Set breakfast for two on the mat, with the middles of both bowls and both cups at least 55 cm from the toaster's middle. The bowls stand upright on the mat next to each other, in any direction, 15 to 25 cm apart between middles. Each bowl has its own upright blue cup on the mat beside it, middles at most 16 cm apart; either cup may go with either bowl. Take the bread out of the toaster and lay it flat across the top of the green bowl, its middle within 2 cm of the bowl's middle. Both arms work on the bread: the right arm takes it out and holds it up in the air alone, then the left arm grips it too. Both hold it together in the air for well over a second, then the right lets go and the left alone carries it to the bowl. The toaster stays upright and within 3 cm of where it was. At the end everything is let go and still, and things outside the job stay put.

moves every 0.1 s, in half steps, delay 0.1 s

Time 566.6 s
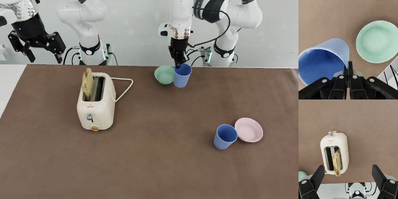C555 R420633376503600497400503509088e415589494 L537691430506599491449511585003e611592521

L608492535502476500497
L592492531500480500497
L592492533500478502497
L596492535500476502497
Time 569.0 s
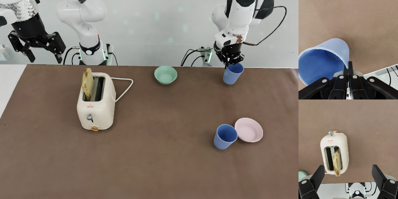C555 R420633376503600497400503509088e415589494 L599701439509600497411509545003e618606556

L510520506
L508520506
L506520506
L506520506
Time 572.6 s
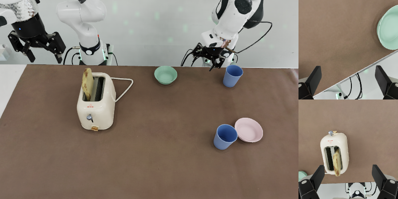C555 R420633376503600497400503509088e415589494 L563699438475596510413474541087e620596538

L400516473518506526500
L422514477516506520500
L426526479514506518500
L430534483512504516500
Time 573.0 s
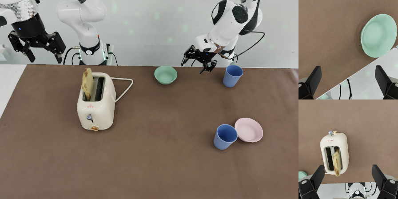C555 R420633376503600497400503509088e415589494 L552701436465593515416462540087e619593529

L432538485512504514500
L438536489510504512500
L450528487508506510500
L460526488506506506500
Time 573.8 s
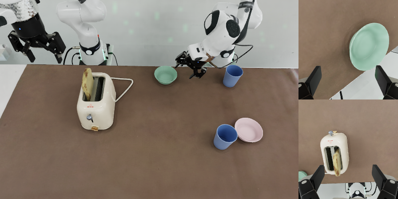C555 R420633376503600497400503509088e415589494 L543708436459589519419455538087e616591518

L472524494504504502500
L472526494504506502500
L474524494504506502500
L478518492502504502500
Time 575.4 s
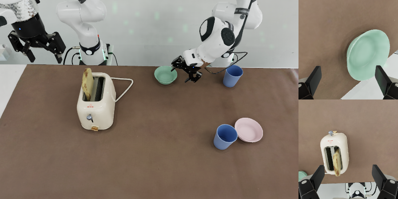C555 R420633376503600497400503509088e415589494 L538713435458588522421452539087e614590509

L504494506
L504496504
L504496504
L504496504
L504496504
L504496504
L504498504
L506500502
L506502502
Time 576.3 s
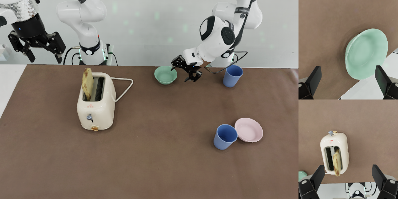C555 R420633376503600497400503509088e415589494 L538712435457588522421452539087e614590510

L506504502
L506504502
L506504502
L504502500
hold
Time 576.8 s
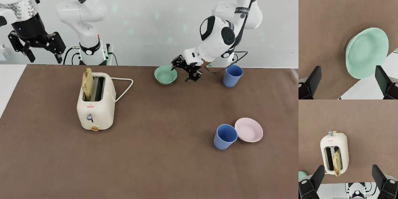C555 R420633376503600497400503509088e415589494 L538712436458588522421452539087e614590510

hold
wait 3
R502504504 L488528504500498498460
R506508506 L476554510500498498460
R506510508 L468568512498498500460
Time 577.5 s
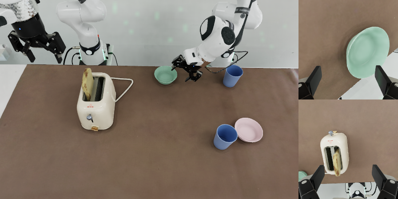C555 R420633376503600497400503509088e415589494 L539713436458588522421453539079e614590510

R510514514 L464560510500498500460
R512518516500498500500 L466546504500500502460
R516520522 L472530498502500504460
R520522526 L474518494500500504467
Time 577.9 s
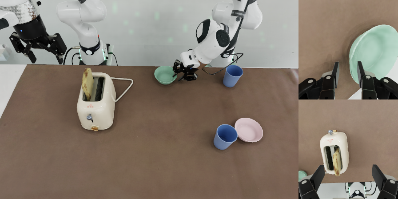C555 R420634376503600498400503509088e415589494 L538719438460589521420455539025e612590507

R522526532498496502500 L474514494500500506483
R524528538 L474512494500500506493
R524530540 L476514494
R524530542498498502500 L480514496
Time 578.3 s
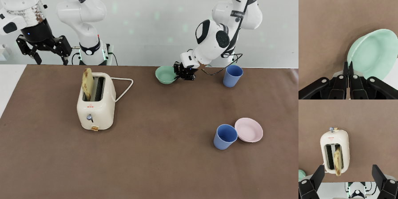C555 R423638379503600499400503507088e415589496 L537720438459589521420454538004e612590507

R524534544 L484492496
R524536544498498502500 L488468496
R524536542 L502442490
R522532542 L516418486
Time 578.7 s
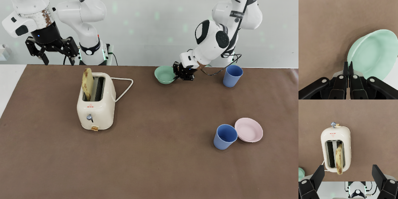C555 R427643383503600500400503504088e415588501 L535718437458588521421453539004e612590507

R518528538496500504500 L532406484
R518526536 L558418473
R516524534 L578438467
R514524534498500504500 L592458463
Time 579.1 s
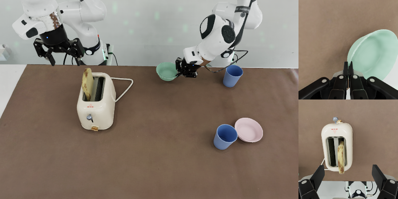C555 R430647387502600500400502503088e415588505 L540708433457588521422452540004e615590511

R510518528 L574474471
R510518526 L576482471
R510520526 L578484469
R512524528 L588484463
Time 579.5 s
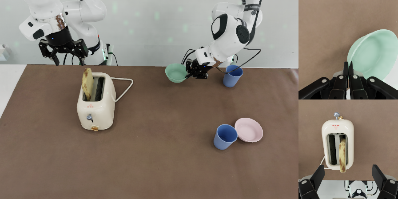C555 R431650390502600501400502502088e415588507 L550707429457588520421453538004e616590513

R512520526 L572484469
R512518528496500504500 L574484467
R512518528 L578488465
R514520530 L588488461
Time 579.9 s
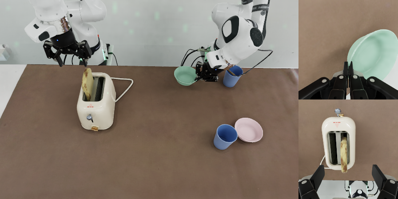C555 R433653392502600502400502501088e415588509 L561706424457588519421453538004e617590513

R510518526 L574490465
R508520524 L574494463
R506522522 L578496459504504498497
R506526522496500504500 L586498455504504498497
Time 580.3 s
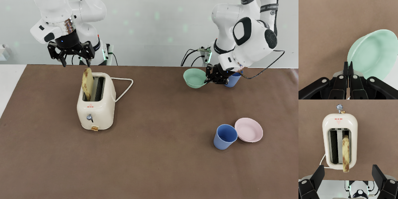C555 R435655394501600502400501500088e415588511 L571705419457588519421453538004e618590511

R506520520 L572496463506504498497
R508522520 L576496461506504498497
R506522520 L580496459506504498497
R506524520 L590496455506504498497
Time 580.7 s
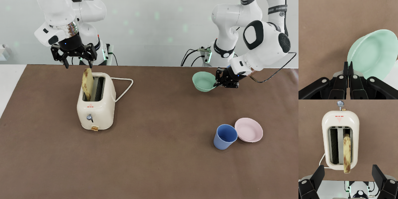C555 R436659395501600502400501499088e415588512 L582705413457588518420453539004e618590507

R504520520 L576498463506504500497
R504518518 L578502461506504500497
R504518518 L582506459506504498497
R506520518 L592508457506504498497
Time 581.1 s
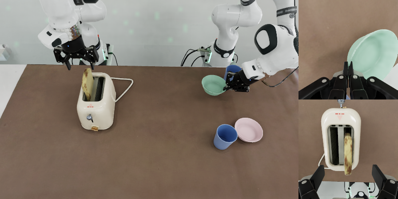C555 R437662397501600502400501499088e415588513 L593706407457588518421453539004e619590501

R504516516 L572506467506504498497
R504516516 L558524475506504500497
R502514514 L542538484506504498497
R502514512 L536546488506504498497
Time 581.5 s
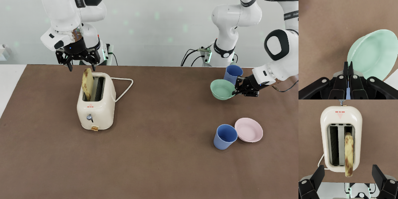C555 R437665397501600502400501499088e415588513 L601708403457588519421453539004e620591496

R502512512 L532544486
R502512512 L528538486
R502510512 L522532486
R502508512 L518526488
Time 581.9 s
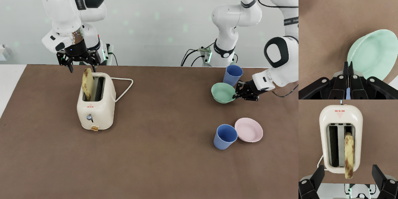C555 R437667398501600502400501499088e415588513 L604715403458588521421453539004e620592490

R502506512 L516522490
R502506512 L514520490
R502506512 L512520490
R502506512 L510522492
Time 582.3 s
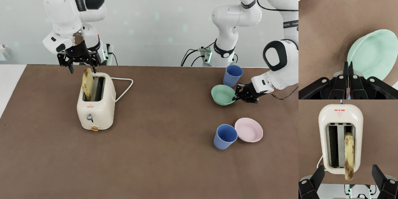C555 R437668398501600502400501499088e415588513 L604718403459588522421453539004e619592488

R502504510 L510518492
R502502510 L508512492
R502500510 L506508492
R502500510 L506504492
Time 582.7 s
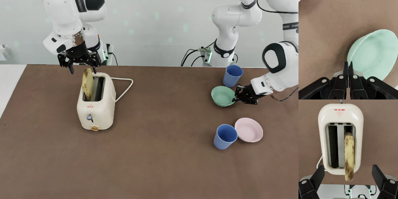C555 R437669398501600502400501499088e414588513 L605720402459589522421454539004e619593486

R502500510 L506504492
R500498510 L506504492
R498498508 L506504494
R496498504 L506504494
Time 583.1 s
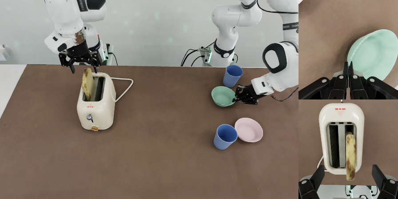C555 R438669399501600500400501500088e414588515 L605720402458588521421453539004e620593486

R496500500 L504504496
L502504498
R498502496
R500502496
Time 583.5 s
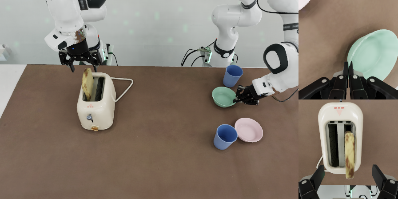C555 R437669400500600500400500500088e414588516 L605720401458588521421453539004e620593486

hold
hold
hold
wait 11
R500496498
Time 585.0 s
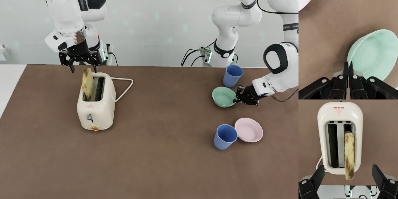C555 R437669399500600500400500500088e414588516 L605720401458588521421453539004e620593486

R500496498
hold
hold
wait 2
R500530502502498500460 L500502502500500500540
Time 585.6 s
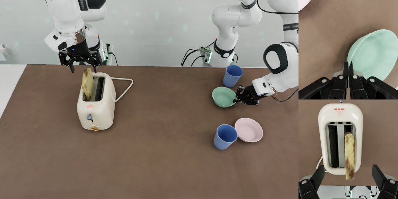C555 R438669399500600500400500500088e414588516 L605720401458588521421453539004e620593486

R500560502502498500460 L500502502500500500540
R498568502500498500460 L500502502500500500540
R498558504500498500460 L504488500500500500540
R498536506500498500460 L508472496500500500540
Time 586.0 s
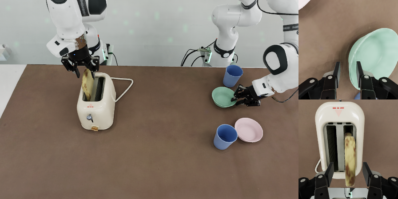C555 R438675398500600501400500500052e414588514 L606721401458588522421453539036e620593485

R498516508498498500460 L514458492500500500540
R500506506498498500462 L516448494500500502532
R500504506496498500477 L518434496504500504519
R500504506496498500489 L520422498504500506505
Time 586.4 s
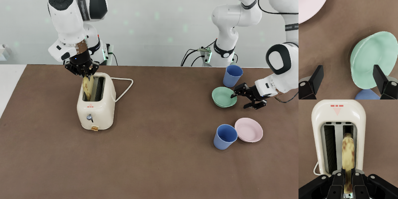C555 R438677398499600501400499500012e415588513 L607717398457588520421452539087e620593485

R498482506496498498488 L516414498506498510500
R498460508498498498488 L510412500506498514500
R498430508 L500418502508498518500
R498402510 L488424502508496522500
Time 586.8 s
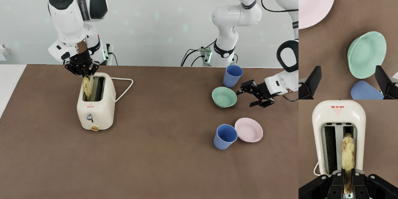C555 R438676398499600501400499500012e415588513 L610708396452585522424447536088e621593485

R498404510 L484440502508496518500
R498398512 L482448502508496520500
R500396512 L480452500508496520500
R500406512 L482458500508496520500
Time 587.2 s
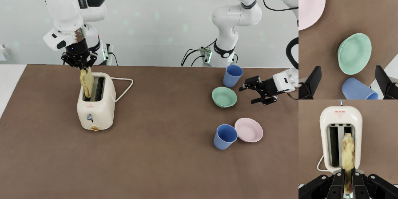C555 R438664398499600500400499500012e414588514 L608701395444580523427440534088e622593485

R526416510500500488490 L482460498508498520500
R550426507500502480490 L480460498510498522500
R566438509500502474490 L480462498510498520500
R586460509500502466490 L482462498510498520500
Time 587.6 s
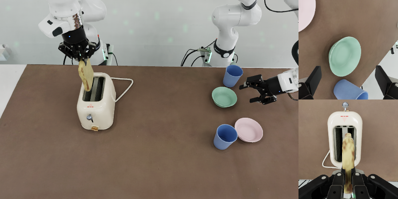C555 R441653397502600498400502500012e414588515 L605697394436574524433432530088e622594483

R598480509500504462490 L482460498510498520500
R602494507500504458490 L482460500508498520500
R604502503500506458490 L482458500508496520500
R604508501500506456490 L482458500508496522500
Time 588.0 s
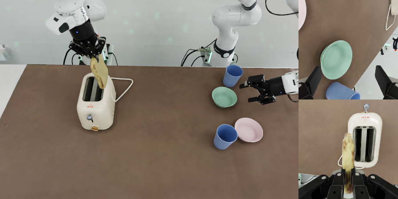C555 R454650397517598497402517500012e414588515 L603694393430567525439425526088e623595480

R602510501500506458490 L482456500510498522500
R602512499498506456490 L482458500510498522500
R604510499498506456490 L482458498510498520500
R600510499498504456490 L482458498510498520500
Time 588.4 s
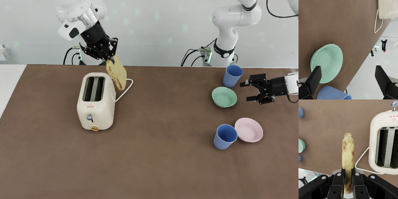C555 R471653396537593495407538503012e414588515 L600689391422557525447418522087e624596477

R600510499498502458490 L480458500510498520500
R600508497498502456490 L482456500510498520500
R598508493496500458490 L482456500510498520500
R598508491496500458490 L482456500510498520500
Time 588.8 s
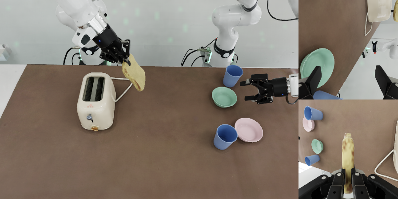C555 R484654396552585493415552505012e414588514 L597686390417550525454413519087e625597475

R598508491496502458490 L482456500510496520500
R596508491496502458490 L482456500510496520500
R596508489496502458490 L482456502512498520500
R596508489494502458490 L482454502512498520500
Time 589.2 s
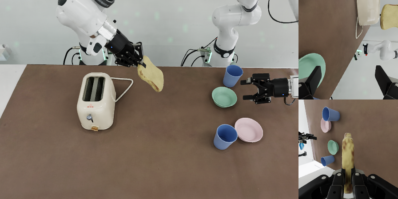C555 R499657395567574491426567505012e414588511 L595682389412541524462409516087e625598473

R594506487494502460490 L482454500512498520500
R594508487494502460490 L482454500514498520500
R594506485494504460490 L482454500514498520500
R594506483494504460490 L482454500514498520500
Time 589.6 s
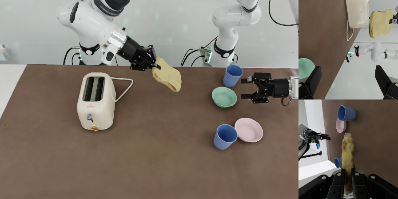C555 R515659395581558489443582505012e417588505 L592678388407530523472405513087e626599471

R594506483494504460490 L482454500514498520500
R596504481494504460490 L480454500514498520500
R596500477494506462490 L482454500514498518500
R600498471492506462490 L480454502514498518500
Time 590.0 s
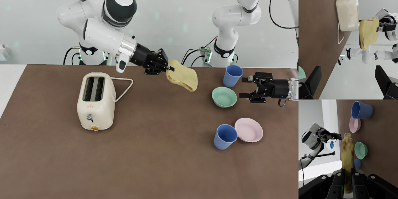C555 R529662395590542487459591505012e421589499 L590674386404520521482402510087e626600469

R602498469492506460490 L480454502514500518500
R602498467492508460490 L480454504514500518500
R598498467494506462490 L482456504514500516500
R590496469494506464490 L484460506514500514500
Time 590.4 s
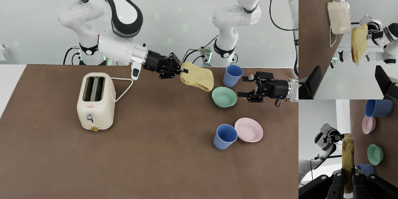C555 R541664395595527485473596504012e427591493 L588671385403513520489401507087e627600468

R578492469494506466490 L486464506512502512500
R566488469492506470490 L488466508512502510500
R548484472492506476490 L490468510510502508500
R538480472494506480490 L490468510510502508500
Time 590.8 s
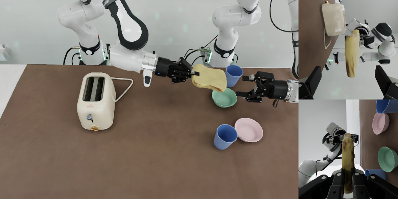C555 R552666394598515484485599503012e432593486 L586669384402507519493400505087e627601467

R534478474494506480490 L490468510510502508500
R530478476494506482490 L490470512510502508500
R530480478494506482490 L490472512510504508500
R528482478494506484490 L490472512510504508500
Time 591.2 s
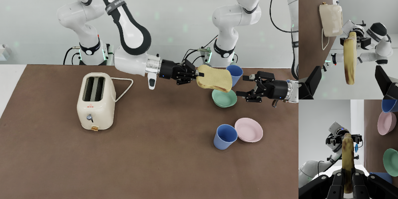C555 R556666393598510483491600503012e435595483 L586668383402505519496400504087e627601467

R528482476494506484490 L490472512510504508500
R526482476494506484490 L490470512510502508500
R522482476494506484490 L490472512510502506500
R516482476494506486490 L492474512510502504500
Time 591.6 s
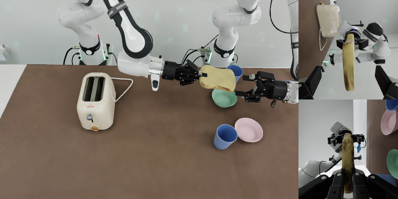C555 R559666393598506483494600503012e436596481 L585667383402502518498400504087e627601466

R510482478494506490490 L492474514510504504500
R508480478494506490490 L492476514510504504500
R506478478494506490490 L492476514508504504500
R504482482494506492490 L494480512506502502500
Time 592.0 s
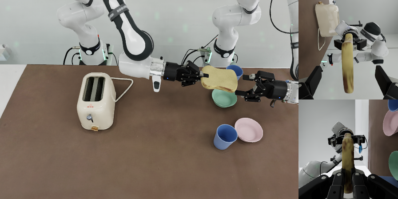C555 R561665391598503482498600502012e437597480 L585666384402501519500400501087e627601466

R502490488496504496490 L496484510
R500496492 L498488508
L500490506
L500494506
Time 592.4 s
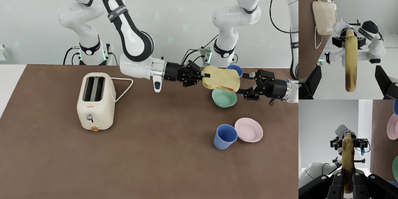C555 R561664390598501480499600500012e438597479 L585664384402500520500400499087e627601467

L500498504
L498502504
L498504504
L498504502
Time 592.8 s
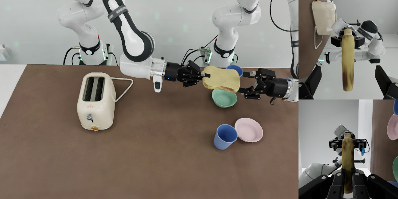C555 R561664390598500480499600500012e438597479 L585663385402500520500400500087e627601467

L500504500
hold
hold
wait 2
L502500498500502500460
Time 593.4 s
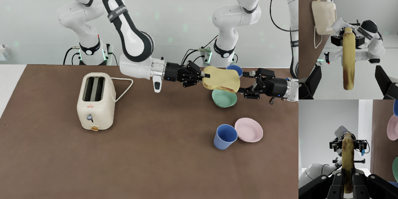C555 R561664390598500480499600500012e438597479 L584663385402499520500400499087e627601467

L502496498500502500460
L502496498500502500460
L502496498500502500460
L502496498500502500460
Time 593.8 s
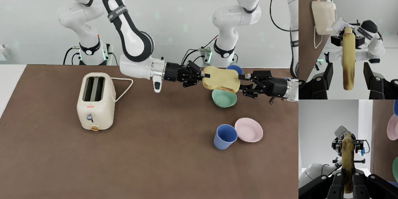C555 R561664390598500480499600500012e438597479 L584663385402500520500400499050e627601467

L502498498500502500460
L502498498500502500467
L502498498500502500483
L502498498500502500490
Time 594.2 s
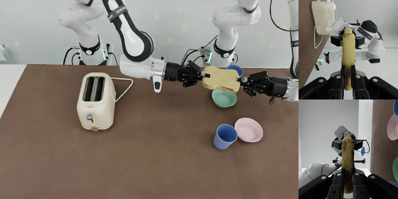C555 R561664390598500480500600500012e438597479 L584663385402500520500400499010e627601468

L502498500500502500490
L502500500500502500490
hold
hold
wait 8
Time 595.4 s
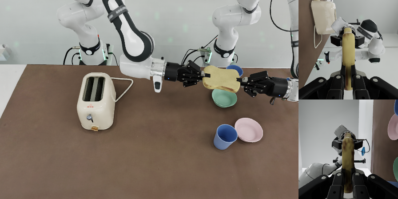C555 R561664390598500480500600500012e438597479 L585663385402500521500400500011e627601467

hold
hold
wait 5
R498502500500500500540
R498500500500500500540
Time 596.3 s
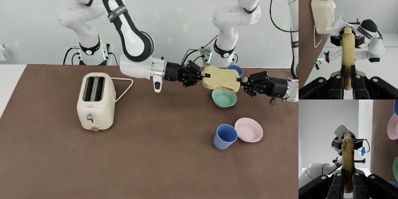C555 R561664390598500480500600500012e438597479 L585663385402499521500400499011e627601467

R488500502500500500540
R478496506500500498540
R470492508500498498540
R462484512498498496540 L494500502
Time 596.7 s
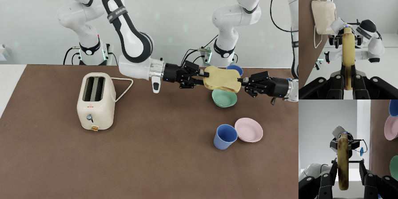C555 R559667389598502479498600501057e437597479 L585663385402500521500400500011e627601467

R450478517498496496530 L506516512500502496490
R440476523498496496519 L520532524498500492490
R438476527498496496507 L534550536498500490490
R440478529498494496500 L546564542496498488490
